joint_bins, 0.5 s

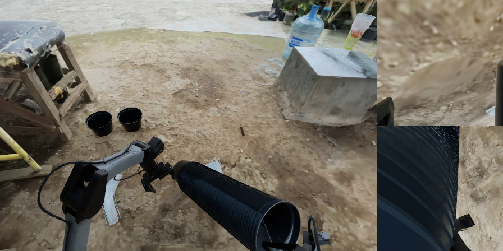R joints 38 13 67 -83 -6 94, 41 -255 306, 61 63 -48, -42 -25 -87, 6. L joints -28 123 94 -57 23 -59, 342 55 59, -13 -38 -92, 53 -81 26, 97. Camera -73 -35 861, 70 -2 -71, -1 -100 3

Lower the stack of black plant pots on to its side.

127 129 129 129 129 128 0 127 135 140 123 129 130 254
